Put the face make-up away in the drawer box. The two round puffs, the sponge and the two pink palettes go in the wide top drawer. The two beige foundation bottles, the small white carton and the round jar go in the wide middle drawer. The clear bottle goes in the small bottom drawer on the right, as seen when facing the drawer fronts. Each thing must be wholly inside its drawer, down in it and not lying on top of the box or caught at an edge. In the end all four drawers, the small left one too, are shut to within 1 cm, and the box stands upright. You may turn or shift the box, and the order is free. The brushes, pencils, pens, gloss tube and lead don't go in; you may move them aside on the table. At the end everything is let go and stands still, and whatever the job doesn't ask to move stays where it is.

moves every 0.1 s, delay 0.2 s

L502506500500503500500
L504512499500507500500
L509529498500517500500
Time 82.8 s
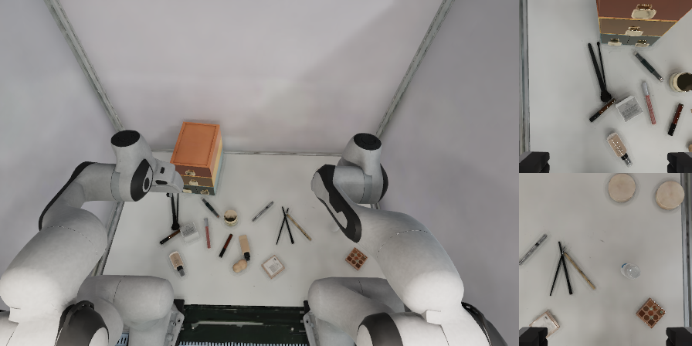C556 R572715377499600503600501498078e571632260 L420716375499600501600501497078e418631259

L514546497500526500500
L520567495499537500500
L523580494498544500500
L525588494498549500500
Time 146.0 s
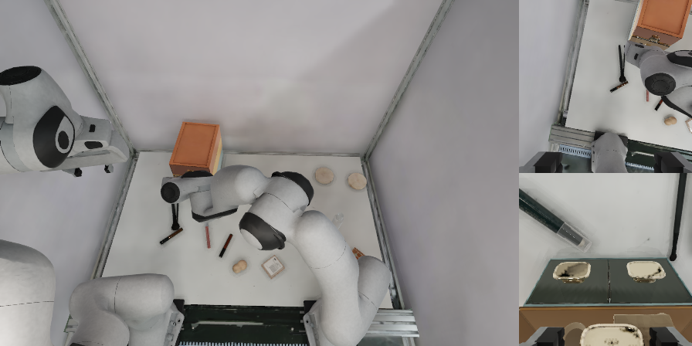C556 R436768419506579561400500509056e516664337 L402653355500600500598500518061e422639245

R499501502
hold
hold
hold
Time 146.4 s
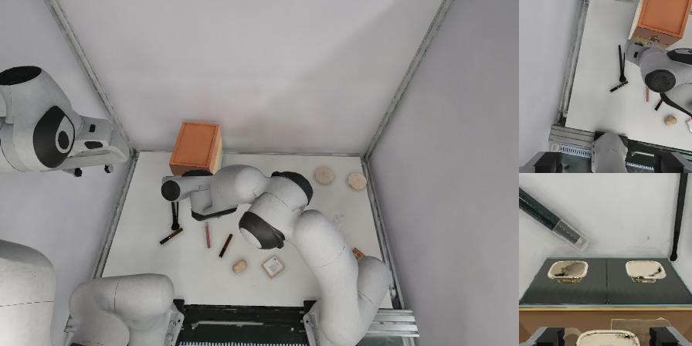C556 R436769420505580560400500509056e516665337 L402653355500600500598500518061e422639245

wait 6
R501497494
R500494488
R500480479
R501466471
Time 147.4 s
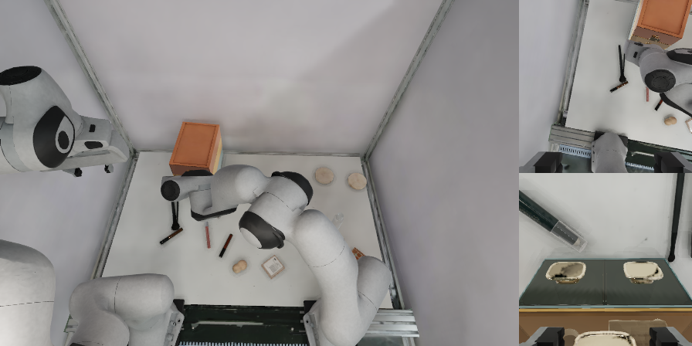C556 R435769419505580559400500508056e516664337 L402653355500600500598500518061e422639245

R503442468499501499500
R506423467
R509417471498501498500
R513420475
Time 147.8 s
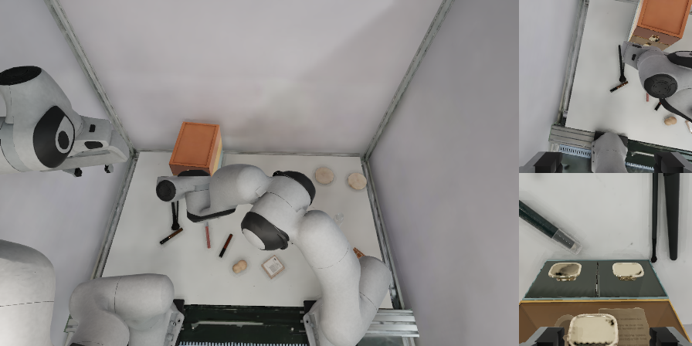C556 R432758414503581559400498508056e519658334 L402653355500600500598500518061e422639245

R516441483498500498500
R517462490
R516483494498501497500
R514497495499501497500
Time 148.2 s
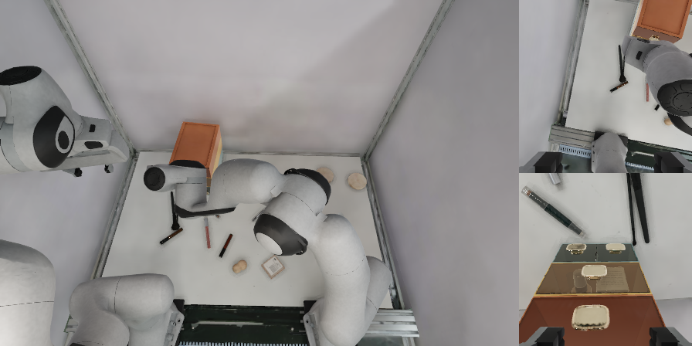C556 R432736409503581558400498508056e525648328 L402653355500600500598500518061e422639245

R511502494
R509502494
R508501494
R508500495
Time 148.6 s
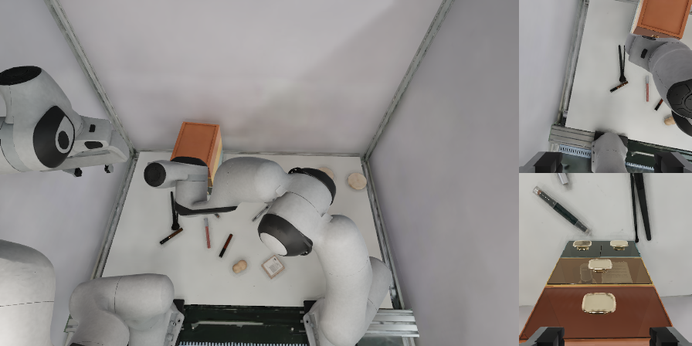C556 R433735410504582557400499508056e526647328 L402653355500600500598500518061e422639245

R507499495
R506497497
R504497498
R502497499
